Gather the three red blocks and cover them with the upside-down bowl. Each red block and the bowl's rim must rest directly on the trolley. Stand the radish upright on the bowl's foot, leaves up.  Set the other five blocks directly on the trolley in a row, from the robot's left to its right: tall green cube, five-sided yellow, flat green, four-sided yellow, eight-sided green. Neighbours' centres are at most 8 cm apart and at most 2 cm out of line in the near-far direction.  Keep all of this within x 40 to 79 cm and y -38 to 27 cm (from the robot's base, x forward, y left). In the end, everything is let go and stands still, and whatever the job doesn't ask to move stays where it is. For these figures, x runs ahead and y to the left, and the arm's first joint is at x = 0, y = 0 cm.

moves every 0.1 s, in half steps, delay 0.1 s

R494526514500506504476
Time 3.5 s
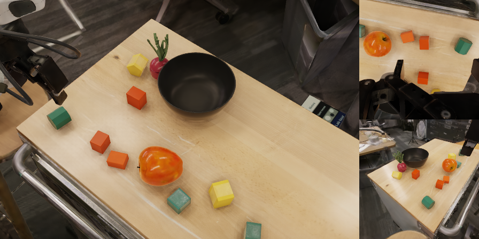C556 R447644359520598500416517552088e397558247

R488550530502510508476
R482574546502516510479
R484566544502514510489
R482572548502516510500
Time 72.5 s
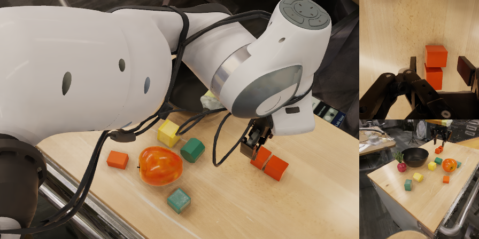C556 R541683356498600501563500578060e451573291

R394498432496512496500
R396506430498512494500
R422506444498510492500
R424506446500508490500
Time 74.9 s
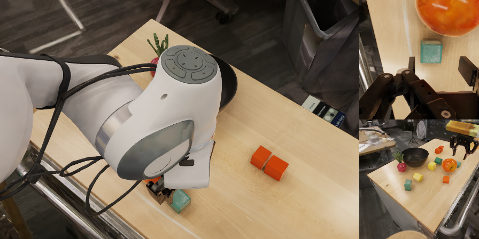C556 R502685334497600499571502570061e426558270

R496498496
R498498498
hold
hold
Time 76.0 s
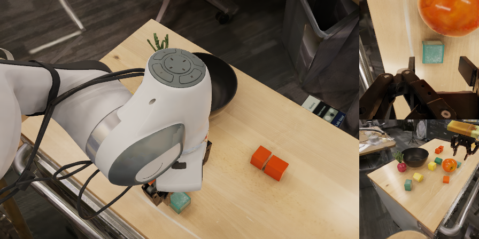C556 R502685334500600500572500569061e425557269

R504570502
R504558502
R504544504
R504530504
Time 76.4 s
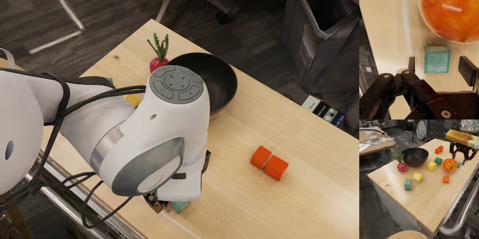C556 R502694333500600500572500569061e429559273

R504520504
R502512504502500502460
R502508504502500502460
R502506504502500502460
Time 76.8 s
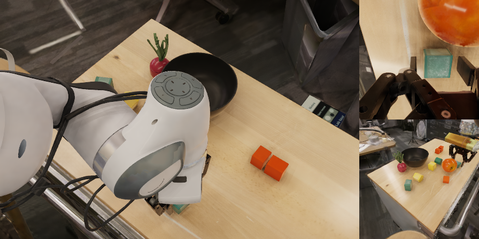C556 R502696334500600499572500569052e430559274

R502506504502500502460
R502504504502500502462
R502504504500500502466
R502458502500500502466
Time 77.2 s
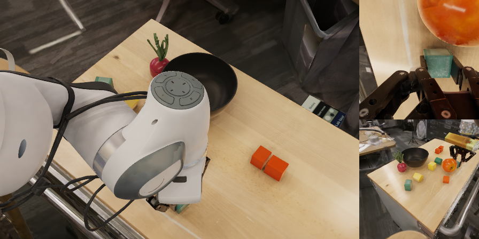C556 R502696334500600499572500569034e430559274

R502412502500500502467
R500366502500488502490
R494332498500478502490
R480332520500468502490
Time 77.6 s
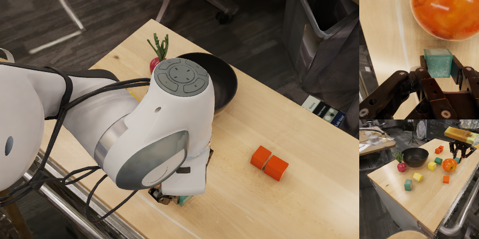C556 R504688335500600500571499571034e427558271

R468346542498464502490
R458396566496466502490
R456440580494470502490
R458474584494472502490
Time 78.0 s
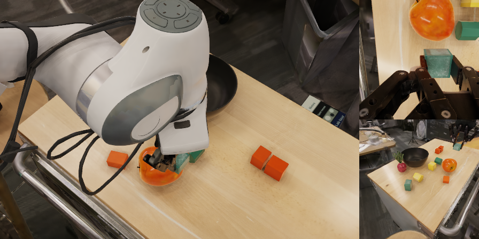C556 R500668343501600502559497581034e420556265

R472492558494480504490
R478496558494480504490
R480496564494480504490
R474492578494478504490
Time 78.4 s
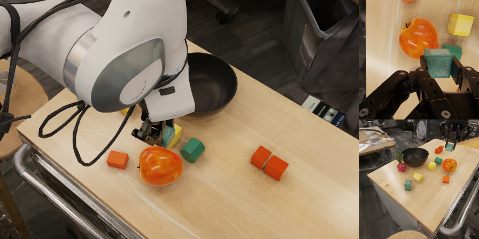C556 R495667354502600502550497587034e421557268

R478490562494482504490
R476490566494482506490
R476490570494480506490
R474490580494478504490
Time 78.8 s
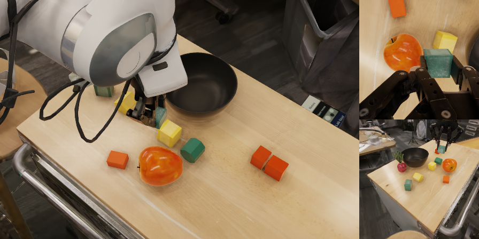C556 R491667364502600502541497591034e423558273

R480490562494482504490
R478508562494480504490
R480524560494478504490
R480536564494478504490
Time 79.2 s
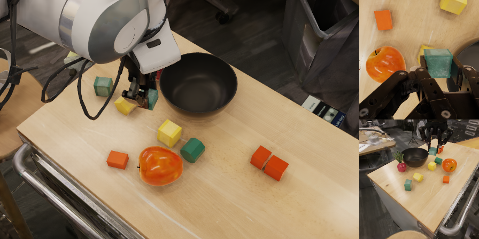C556 R487668375501600502533497595034e426559279

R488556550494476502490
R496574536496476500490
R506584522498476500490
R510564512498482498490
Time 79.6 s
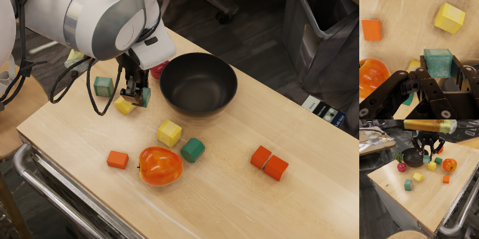C556 R483677382499600501522500598034e429562286

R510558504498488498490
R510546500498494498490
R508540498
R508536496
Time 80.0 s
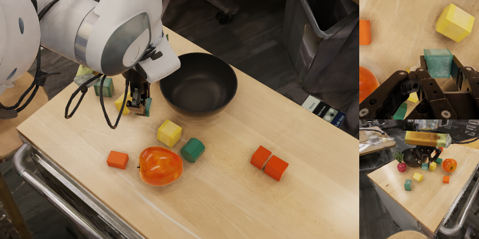C556 R484687383498600500518500598034e433565292

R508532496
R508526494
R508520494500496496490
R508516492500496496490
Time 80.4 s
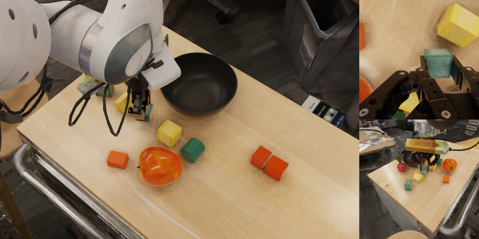C556 R484692384498600500518500598034e434567294

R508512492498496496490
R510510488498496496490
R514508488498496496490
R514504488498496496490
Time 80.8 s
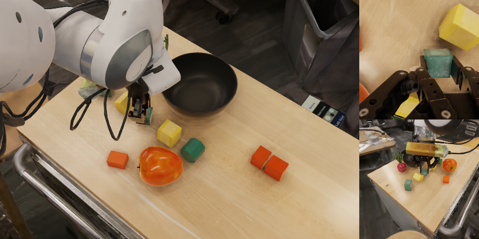C556 R484695384498600500517500598034e435568295

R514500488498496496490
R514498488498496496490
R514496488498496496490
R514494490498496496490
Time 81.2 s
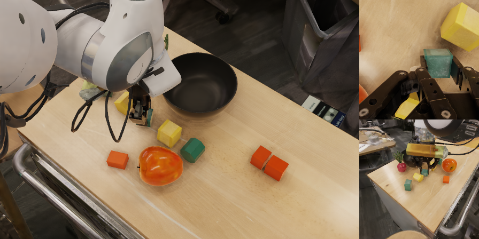C556 R484696383498600500517500598034e435568295

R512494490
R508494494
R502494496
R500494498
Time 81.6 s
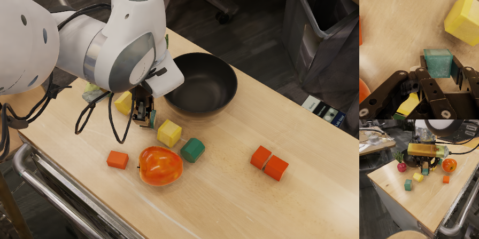C556 R486696382499600499516501599034e436568295

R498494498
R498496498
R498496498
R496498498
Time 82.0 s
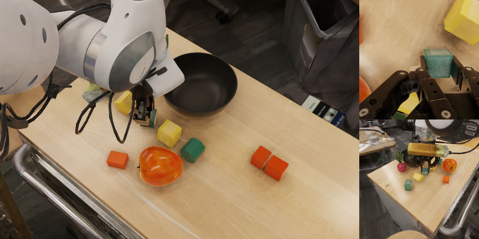C556 R486696382500600499516501599034e436568295

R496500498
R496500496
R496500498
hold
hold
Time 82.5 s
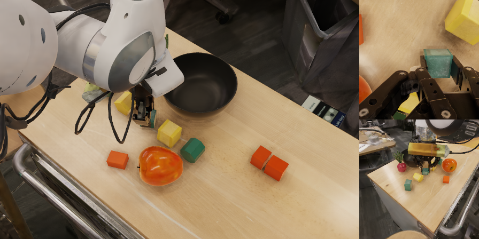C556 R486696382500600499516501599034e435568295

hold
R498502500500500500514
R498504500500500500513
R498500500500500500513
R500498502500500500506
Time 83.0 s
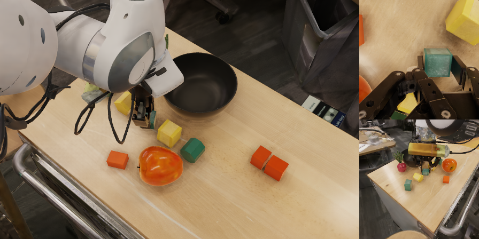C556 R486696382500600499516501599044e435568295

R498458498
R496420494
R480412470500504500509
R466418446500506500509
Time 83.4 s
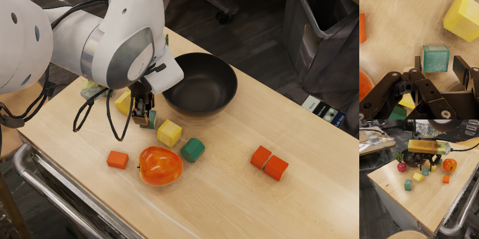C556 R486691382500600500516500599048e434566292

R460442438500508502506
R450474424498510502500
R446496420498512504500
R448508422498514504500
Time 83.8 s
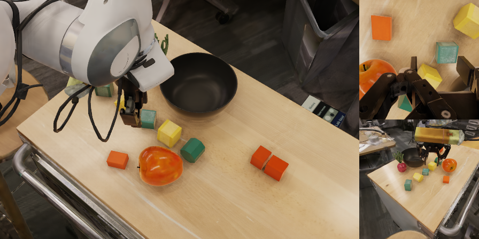C556 R482682374502600500517500599056e428561283

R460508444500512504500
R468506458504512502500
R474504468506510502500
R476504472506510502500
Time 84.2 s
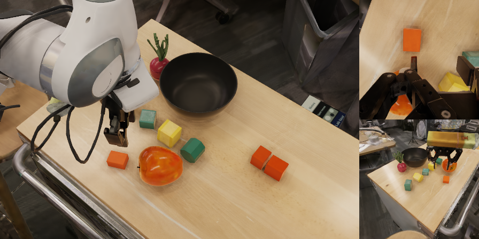C556 R476684365501600497519503598056e424559277

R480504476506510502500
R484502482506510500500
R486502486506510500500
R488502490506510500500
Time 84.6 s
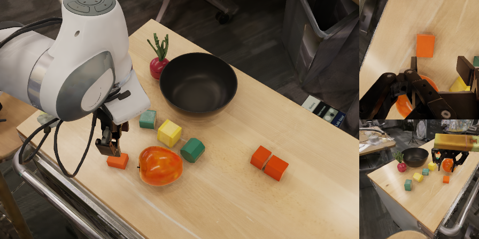C556 R473685359500600498521502598056e421557273

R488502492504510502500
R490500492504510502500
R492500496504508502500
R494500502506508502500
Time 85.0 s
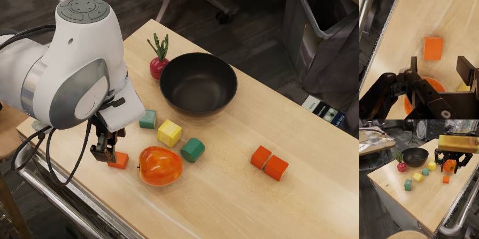C556 R471685357500600497522502598056e419557271

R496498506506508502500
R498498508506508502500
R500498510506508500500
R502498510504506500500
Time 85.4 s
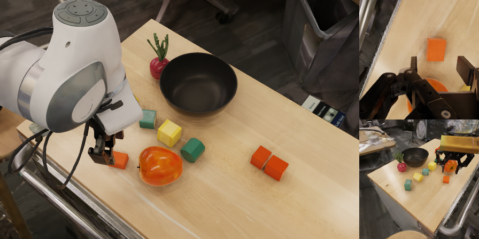C556 R471685356500600498523502597056e419557270

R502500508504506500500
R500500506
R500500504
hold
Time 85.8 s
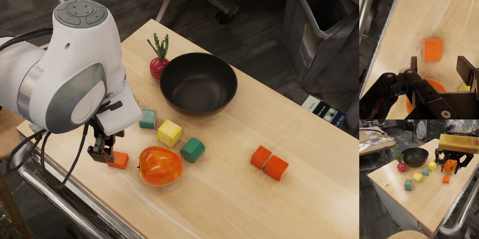C556 R471685357500600500525500597056e419557270

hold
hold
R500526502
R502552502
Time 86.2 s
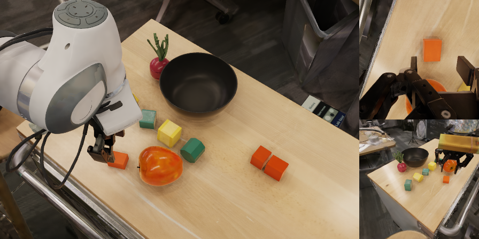C556 R471685357500600500526500597056e419557271

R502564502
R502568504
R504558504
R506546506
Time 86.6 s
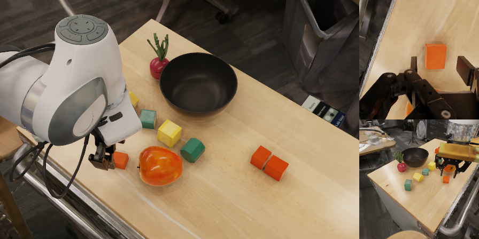C556 R470692357500600501526499597056e421557274

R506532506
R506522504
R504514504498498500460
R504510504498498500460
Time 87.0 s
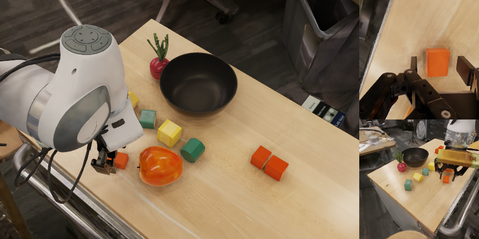C556 R470696357500600501526499597054e423558277

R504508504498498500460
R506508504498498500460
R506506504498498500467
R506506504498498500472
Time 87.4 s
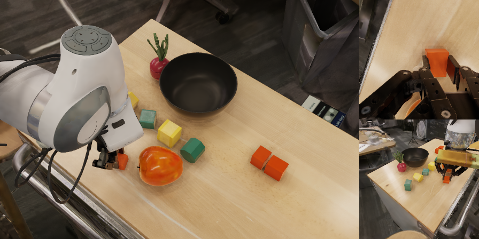C556 R470696357500600501526499597028e423558277

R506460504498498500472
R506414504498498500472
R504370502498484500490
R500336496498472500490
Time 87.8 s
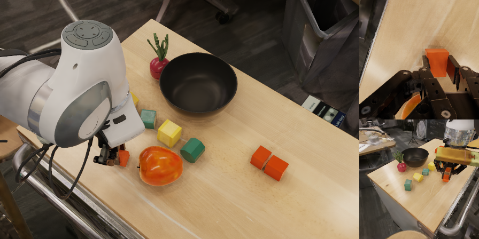C556 R471693358500600501526499597028e422558275

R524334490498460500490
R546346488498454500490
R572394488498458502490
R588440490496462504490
